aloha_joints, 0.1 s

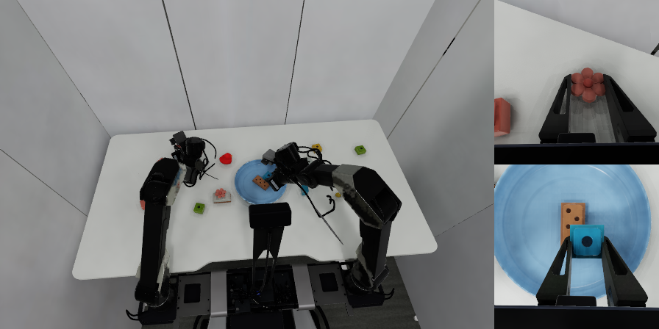R joints 35 110 -67 8 7 -8, 346 -62 55, 44 45 -77, 72 -70 0, 31. L joints -17 134 -70 -38 42 -20, 545 286 23, 82 46 -34, 49 -87 1, 37. Camera -151 44 878, 56 -3 -83, -7 -100 -1
[-0.298, 2.337, -1.215, -0.666, 0.737, -0.345, 0.38, 0.615, 1.920, -1.162, 0.132, 0.119, -0.145, 0.32]

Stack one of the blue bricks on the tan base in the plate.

[-0.298, 2.337, -1.215, -0.666, 0.737, -0.345, 0.23, 0.626, 1.919, -1.131, 0.096, 0.111, -0.133, 0.18]
